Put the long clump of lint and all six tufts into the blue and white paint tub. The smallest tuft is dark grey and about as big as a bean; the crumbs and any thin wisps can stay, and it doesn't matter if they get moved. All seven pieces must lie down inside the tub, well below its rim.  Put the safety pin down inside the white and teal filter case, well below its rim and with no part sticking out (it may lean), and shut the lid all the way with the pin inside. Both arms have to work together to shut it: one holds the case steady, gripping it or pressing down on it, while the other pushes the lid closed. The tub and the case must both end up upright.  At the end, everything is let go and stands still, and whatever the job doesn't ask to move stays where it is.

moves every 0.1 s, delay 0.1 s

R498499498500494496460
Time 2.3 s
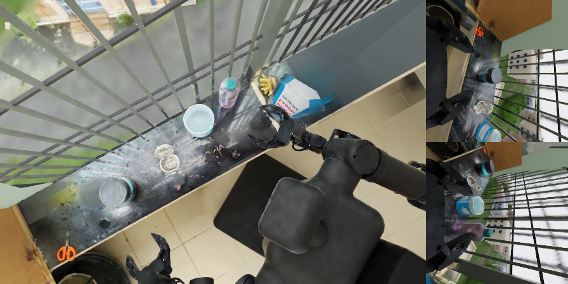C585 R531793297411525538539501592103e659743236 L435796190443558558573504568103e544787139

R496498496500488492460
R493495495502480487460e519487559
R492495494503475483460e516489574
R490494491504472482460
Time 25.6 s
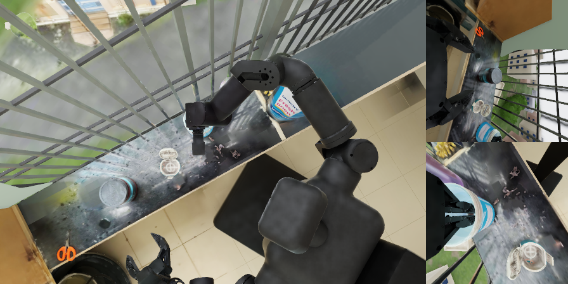C585 R487840300500599510400500497005e543714317 L435796190443558558573504568103e544787139

R500506498500500500510
R500503499500500500508
R500502499
R500501498
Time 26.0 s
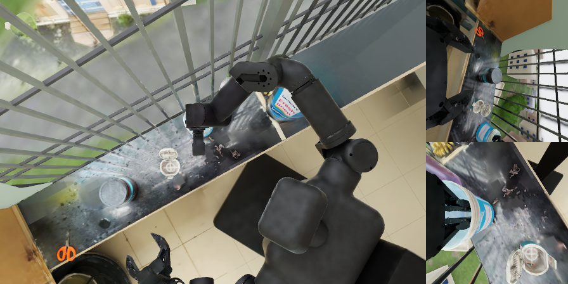C585 R487842300500599510400500497014e542715316 L435796190443558558573504568103e544787139

R500501498
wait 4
R500486500500498500500
R500472500500495500500
R498450502499493500500
R498437503499491500500
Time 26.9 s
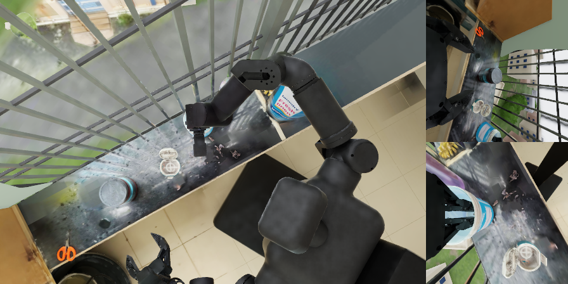C585 R488835298500600509400501492014e544710317 L435796190443558558573504568103e544787139

R500435495499489501506
R505439486498488501506
R516463466498489500505
R523484451498490501500
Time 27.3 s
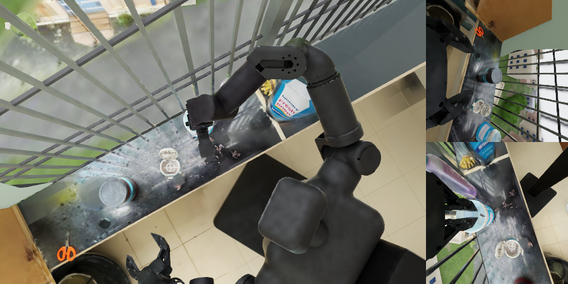C585 R490812293500600507403501477018e550695319 L435796190443558558573504568103e544787139

R532497440498488499500
R532498440498488499500
R524518451498487499500
R519538462498487499500
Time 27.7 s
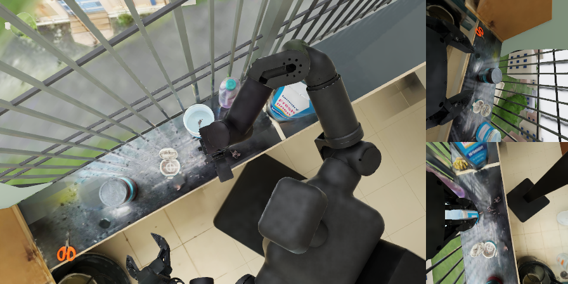C585 R501811271499600504408500462020e548693316 L435796190443558558573504568103e544787139

R514557481498489498500e478541494
R509566494498489498500e483549498
R507563500498493498500
R507555499499495497500
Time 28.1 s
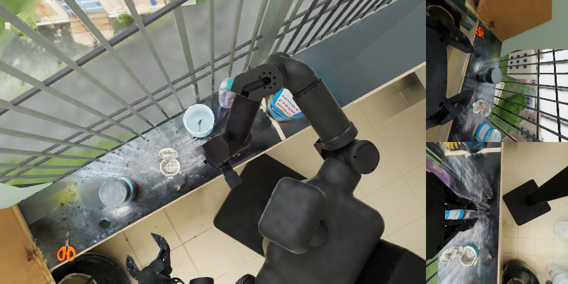C585 R504833264498600501415499447020e540706313 L435796190443558558573504568103e544787139

R504536500500497498500
R503522500e502524503
R501510500e505515505
R502504500
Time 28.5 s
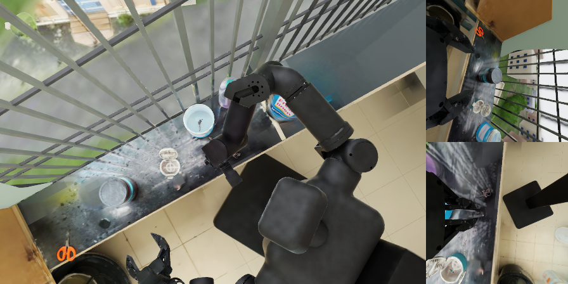C585 R505846264500600501418500443020e537717311 L435796190443558558573504568103e544787139

hold
hold
R500506502
R500513502
R501513501
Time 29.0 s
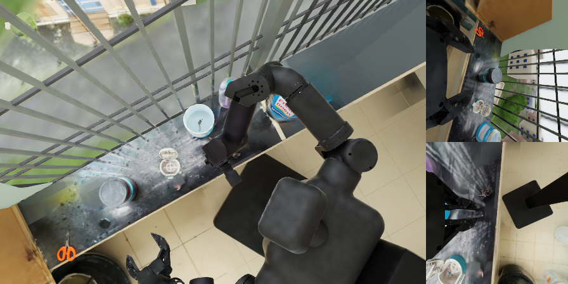C585 R505848265500600501417500444020e538719312 L435796190443558558573504568103e544787139

R502509500e506513505
R501505500e507511506
R502503500
R500501501499501500480
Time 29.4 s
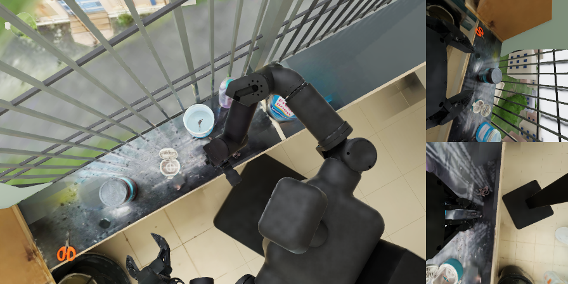C585 R506851264500600501417500444020e539723313 L435796190443558558573504568103e544787139

R499500502500501500480
R499500501500500500487
hold
hold
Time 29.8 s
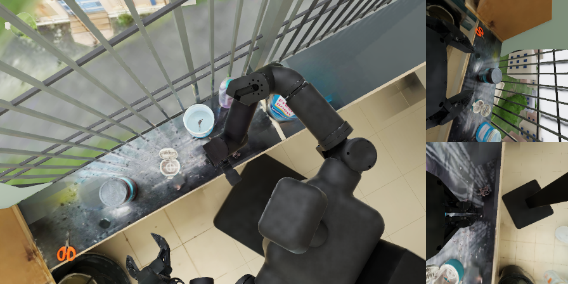C585 R506851265500600500417500444005e539723313 L435796190443558558573504568103e544787139

hold
R500487501
R499475501
R493458509501499502496
R490447516502498502496e517463516
R486441521502497503496e522460516
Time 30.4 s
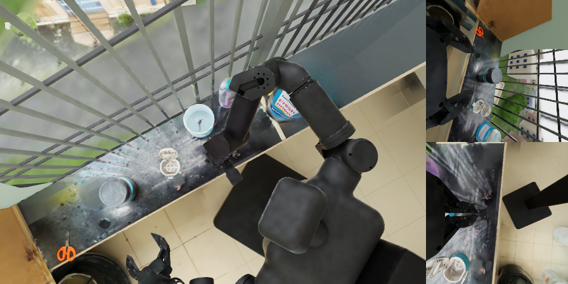C585 R506840267501600501418501443005e542715316 L435796190443558558573504568103e544787139

R484441521502496504496
R482445528503496503496
R479449533503496503496
R473470545503497504496
